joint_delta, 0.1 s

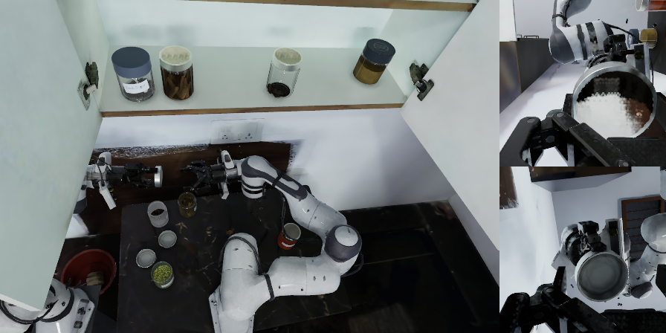R joints 84 -82 -97 -148 4 131 -99, 387 -107 270, -17 98 -4, -98 -17 9, 87. L joints -93 -35 79 -152 -83 128 54, 375 -24 311, -1 -100 -3, 0 3 -100, 77. Camera -251 -199 1277, 57 -15 -81, -8 -99 12

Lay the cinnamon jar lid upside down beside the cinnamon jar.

R473489519451515561492501 L497496504498490500513483
